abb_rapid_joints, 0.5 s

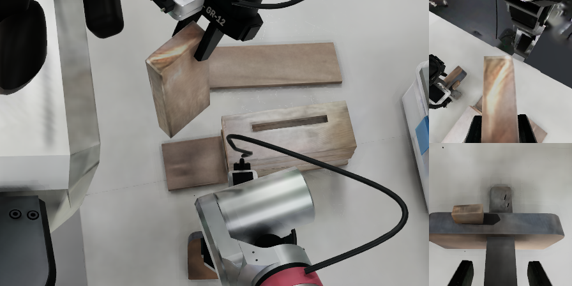R joints -91 -58 99 -124 119 -64 105, 241 -135 89, 2 0 -100, 99 -14 2, 53. L joints -106 75 -82 -113 -43 -75 3, 215 102 311, -53 -35 -77, -54 84 0, 28. Camera 161 -311 988, 7 37 -93, 98 -19 0
T_ROB_R: MoveAbsJ [-90.9,-58.3,98.6,-124.3,119.0,-63.8,105.3], vmax, fine, tool0;
T_ROB_R: g_MoveTo 52.5;
T_ROB_L: MoveAbsJ [-106.2,75.5,-82.2,-113.3,-42.8,-75.0,3.4], vmax, fine, tool0;
T_ROB_L: g_MoveTo 28.1;

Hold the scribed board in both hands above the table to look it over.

T_ROB_R: MoveAbsJ [-90.8,-58.5,98.8,-124.2,118.9,-63.6,105.1], vmax, fine, tool0;
T_ROB_R: g_MoveTo 52.9;
T_ROB_L: MoveAbsJ [-106.5,75.5,-82.8,-113.3,-42.6,-74.8,3.6], vmax, fine, tool0;
T_ROB_L: g_MoveTo 13.2;
